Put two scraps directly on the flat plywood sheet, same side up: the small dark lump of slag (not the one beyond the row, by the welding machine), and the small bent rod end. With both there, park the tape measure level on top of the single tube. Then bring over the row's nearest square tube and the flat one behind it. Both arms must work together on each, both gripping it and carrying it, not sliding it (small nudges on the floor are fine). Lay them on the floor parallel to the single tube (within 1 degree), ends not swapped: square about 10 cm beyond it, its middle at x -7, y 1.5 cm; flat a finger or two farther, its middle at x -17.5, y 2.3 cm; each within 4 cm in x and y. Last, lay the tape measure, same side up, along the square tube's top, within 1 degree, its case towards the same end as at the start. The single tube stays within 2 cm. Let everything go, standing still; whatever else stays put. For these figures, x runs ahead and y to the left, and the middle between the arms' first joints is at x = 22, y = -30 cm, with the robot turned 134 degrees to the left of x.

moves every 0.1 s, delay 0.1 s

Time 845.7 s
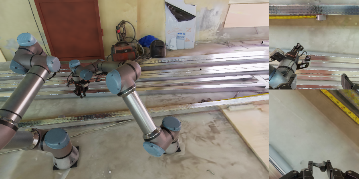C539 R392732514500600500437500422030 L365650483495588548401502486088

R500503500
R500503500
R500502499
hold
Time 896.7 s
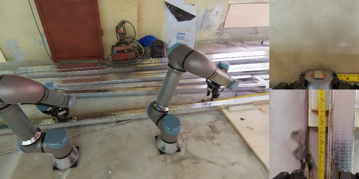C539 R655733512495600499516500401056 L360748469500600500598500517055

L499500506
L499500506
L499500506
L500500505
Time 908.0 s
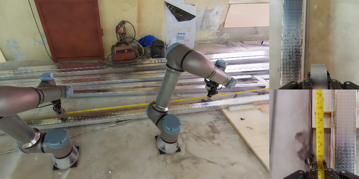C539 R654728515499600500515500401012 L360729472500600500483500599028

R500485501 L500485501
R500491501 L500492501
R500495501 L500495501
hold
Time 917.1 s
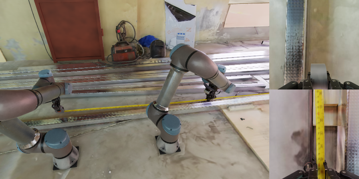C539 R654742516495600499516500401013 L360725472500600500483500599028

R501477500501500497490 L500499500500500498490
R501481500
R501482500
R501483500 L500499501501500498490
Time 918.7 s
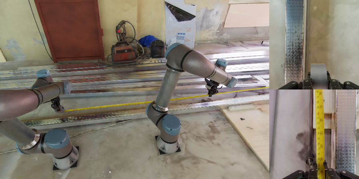C539 R655729516499600500516500401013 L360725472504600501483500599028

R500493501500500499490
R500494501
R500494501
R500494500
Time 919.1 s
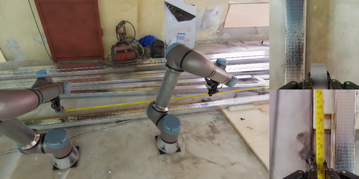C539 R655728516500600500516500401013 L360725472505600501483500599028

R500494500501500498490
R500494500
R500494501
R500495501
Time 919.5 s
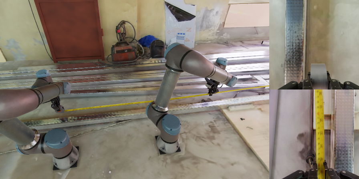C539 R655727516501600500516500401013 L360725472505600501483500599028

R500495501
R500495500
R500495500
R500496500
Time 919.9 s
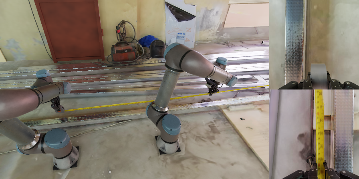C539 R655726516501600501516501401013 L360725472505600501483500599028

R500497500
R500498500
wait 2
R495499497 L495500497
R490499493 L490500494
R486500490 L485500491
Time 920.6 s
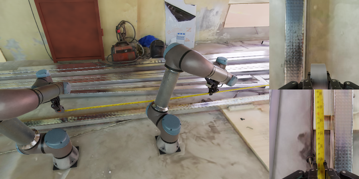C539 R655725515501600501516501401013 L359725472505600501483500599028

R485500490 L485500491
R484501488 L483500489
R483501488 L483500488
R482501486 L481501487
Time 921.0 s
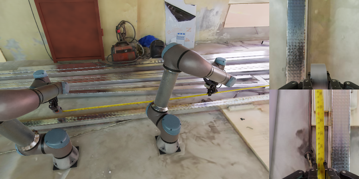C539 R651726513501600501516501401013 L355725470505600501484500599028

R481501486500501500490 L481501487
R481500485 L480501487
R485500488 L484501489
R485500488 L484501489
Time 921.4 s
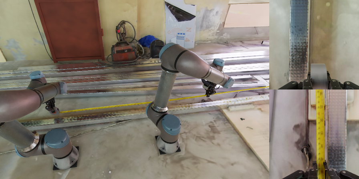C539 R646726509501600501515500401013 L351725467505600501484500599028

R484500488 L484501489
R483501487 L482501488
R482501486 L481501487
R481501486 L480501487
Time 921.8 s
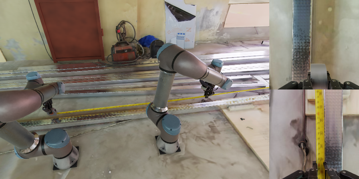C539 R642726506501600501515500401013 L346725464505600501484500599028

R483501487 L482501488
R482500487 L482501488
R482500487 L482500488500501500490
R482500486 L481500488
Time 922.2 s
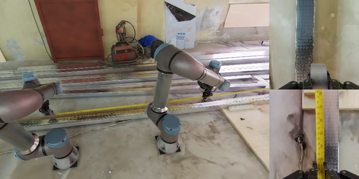C539 R638726503501600501515500401013 L342725461505600501484500599028

R481501486 L480500488
R480501485 L480500488
R482501487 L482500489
R482501487 L482500489
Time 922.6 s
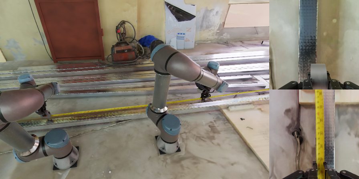C539 R633726500501600501515500401013 L338725458505600501484500599028

R482501486 L481500489
R481501486500501500490 L481500489
R481501485 L480500489
R480501485 L480500489
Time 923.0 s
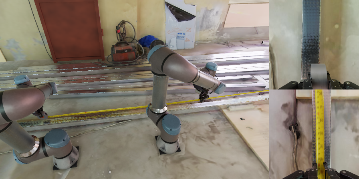C539 R629726496501600501515501401013 L333725456505600501484500599028

R483501488 L483500491
R484503488 L483501491
R483505488 L483503490
R483506487 L482505490
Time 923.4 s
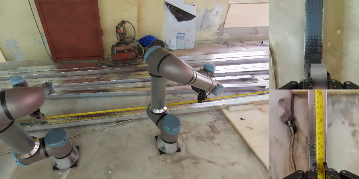C539 R625727493501600501514500401013 L329725453505600501484500599028

R484506488 L484505491
R488510491 L487509493
R491514493 L490513495
R494514496 L494513497
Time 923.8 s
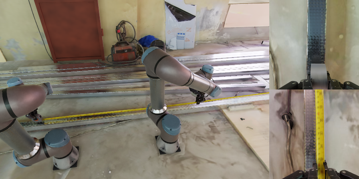C539 R622729491501600501514500401013 L326727451505600501484500599028

R497513498 L497513497
R499509499 L499510498
R500506499 L499507499
R500504499500501500521 L500504499500501500522
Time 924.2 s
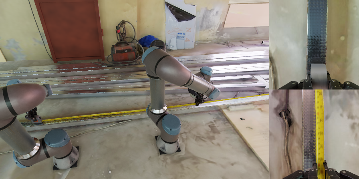C539 R621731490501600501514501401013 L325729451505600501484500599028

R500502499500500500521 L500502499500501500522
R500502500500500500521 L500501499500501500522
R500501500500500500521 L500501499500500500522
R499501500500500500515 L501501499500500499518
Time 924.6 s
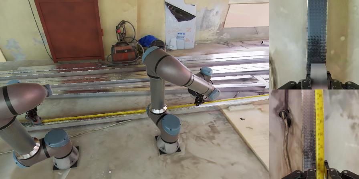C539 R621731490501600501514501401034 L324730451505600501485500599047

hold
hold
hold
hold
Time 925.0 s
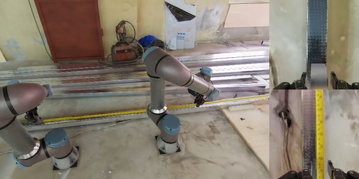C539 R621732490501600501514501401034 L325730451506600501485500599050

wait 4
R500493500 L500493500
R501486500 L499487500
R501472501500500500505 L499472501
R501459502500500500505 L498458503
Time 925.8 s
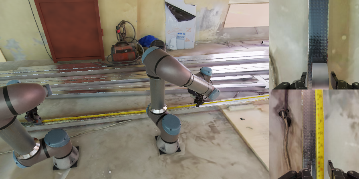C539 R621730490501600501514501401034 L325729450506600501485500599050

R502456508500500500532 L495455508500500501516
R502456513500500500532 L492455512500500501516
R502467512500500500529 L493466511500500501516
R502478509500500500527 L494477509500500501516
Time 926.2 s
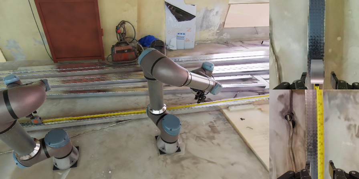C539 R621720492501600501514501401051 L324719452506600500485501599062

R501487505500500500515 L496486506
R501493503 L498492504
R501497501 L499495503
L499497502
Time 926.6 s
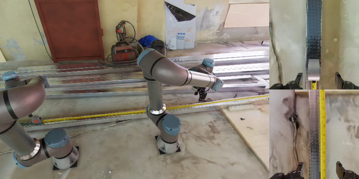C539 R621717493500600501514501401066 L323716453505600500485501599066

L499497502
R500502499 L499498501
R500502499
R500502499
